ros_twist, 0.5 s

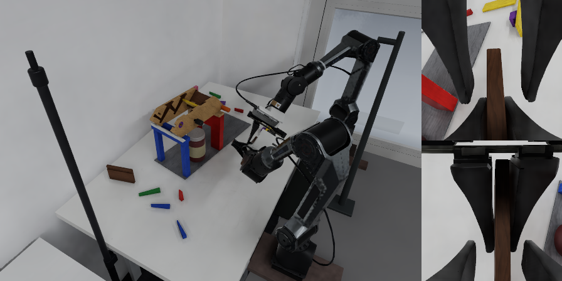R 227 27 135, 28 56 -78, 89 16 43, 33. L 233 50 117, 37 -81 -45, -89 -17 -43, 10. Camera -27 787 775, 38 -68 -63, -87 -49 0

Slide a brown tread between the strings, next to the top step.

right_twist: {linear: {x: 0.001, y: 0.001, z: 0.001}, angular: {x: 0.00, y: 0.01, z: -0.01}}
right_gripper: {position: 0.000}
left_twist: {linear: {x: -0.001, y: 0.000, z: -0.001}, angular: {x: 0.00, y: 0.00, z: 0.00}}
left_gripper: {position: 0.000}
